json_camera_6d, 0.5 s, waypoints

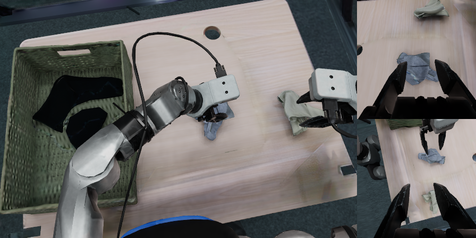R 233 -12 559, -56 26 78, 6 -94 35, 40. L 96 -32 691, 63 4 78, 24 94 -25, 49. Camera 734, 0 -34 -94
{"right": {"position": [0.233, -0.012, 0.559], "rotation": [-0.824, -0.241, -0.513, 0.057, -0.936, 0.347], "gripper": 0.040}, "left": {"position": [0.096, -0.032, 0.691], "rotation": [0.739, -0.347, -0.578, 0.244, 0.937, -0.250], "gripper": 0.049}}

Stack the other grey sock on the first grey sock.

{"right": {"position": [0.233, -0.012, 0.559], "rotation": [-0.824, -0.240, -0.513, 0.055, -0.936, 0.348], "gripper": 0.040}, "left": {"position": [0.078, -0.036, 0.635], "rotation": [0.600, -0.616, -0.511, 0.571, 0.777, -0.266], "gripper": 0.055}}
